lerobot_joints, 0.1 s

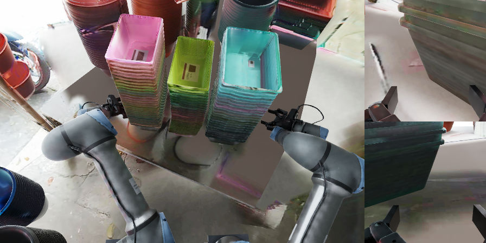R joints -124 -165 -71 -21 159 -77, 686 -522 83, 58 73 -36, 78 -63 0, 88. L joints -59 -163 -77 -28 25 86, 801 247 49, 48 -77 -43, -85 -53 0, 87. Camera 71 0 1188, 47 -3 -88, -4 -100 2
{"right_j1.pos": -123.8, "right_j2.pos": -164.7, "right_j3.pos": -71.3, "right_j4.pos": -21.4, "right_j5.pos": 158.5, "right_j6.pos": -77.1, "right_grip.pos": 100, "left_j1.pos": -59.0, "left_j2.pos": -162.6, "left_j3.pos": -76.6, "left_j4.pos": -28.1, "left_j5.pos": 25.3, "left_j6.pos": 86.1, "left_grip.pos": 99}

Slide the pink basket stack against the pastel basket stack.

{"right_j1.pos": -123.8, "right_j2.pos": -164.7, "right_j3.pos": -71.3, "right_j4.pos": -21.4, "right_j5.pos": 158.5, "right_j6.pos": -77.1, "right_grip.pos": 100, "left_j1.pos": -59.4, "left_j2.pos": -162.0, "left_j3.pos": -77.0, "left_j4.pos": -27.5, "left_j5.pos": 25.1, "left_j6.pos": 85.4, "left_grip.pos": 100}
